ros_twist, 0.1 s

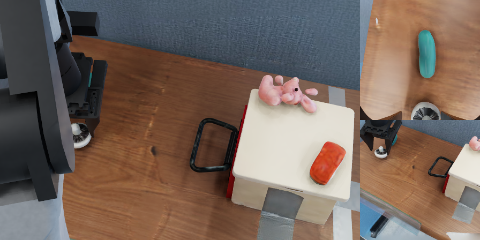R 347 166 25, 23 4 -97, 18 -98 0, 62. Camera -11 -97 610, 58 14 -81, 23 -97 0

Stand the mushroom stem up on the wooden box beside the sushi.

twist: {linear: {x: 0.003, y: -0.003, z: -0.002}, angular: {x: 0.01, y: -0.03, z: -0.02}}
gripper: {position: 0.062}
